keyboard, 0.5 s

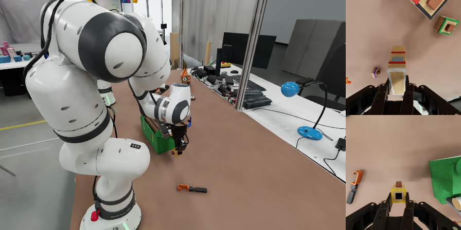R 28 613 642, 0 100 0, -33 0 94, 32. L -192 605 1231, -44 87 21, -43 0 -90, 32. Camera 716, 0 53 85, 100 0 0

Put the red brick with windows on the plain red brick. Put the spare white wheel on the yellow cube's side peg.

R> x31 L> x32
